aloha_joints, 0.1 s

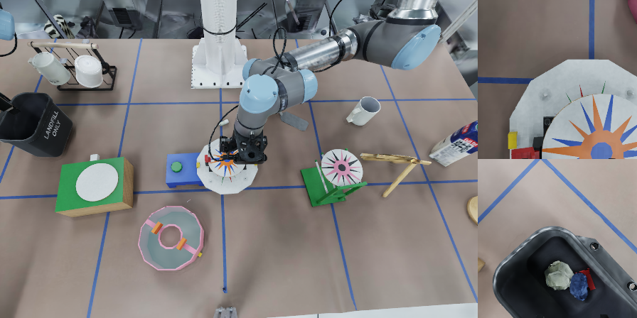R joints 71 -109 121 -84 131 72, 368 -652 216, 0 0 -100, -72 -70 0, 55. L joints -39 -140 -82 -92 -119 -65, 525 51 136, 0 -9 -100, 2 -100 9, 75. Camera 852 -1 823, -41 6 -91, 6 100 4
[-0.684, -2.452, -1.440, -1.608, -2.070, -1.136, 0.86, 1.236, -1.897, 2.116, -1.471, 2.286, 1.255, 0.63]

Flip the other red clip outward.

[-0.665, -2.519, -1.388, -1.555, -2.038, -1.131, 0.87, 1.236, -1.897, 2.116, -1.471, 2.286, 1.255, 0.64]
